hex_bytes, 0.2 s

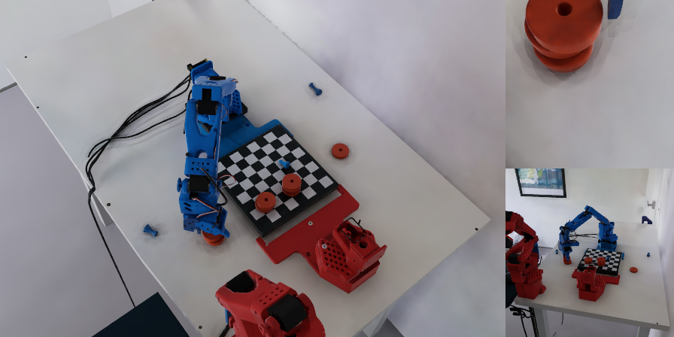R -74 894 476, 2 100 -6, -98 3 20, 43. Camera 931, 1 82 57, 100 -1 0

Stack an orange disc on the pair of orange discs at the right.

80280081B8008008007CF
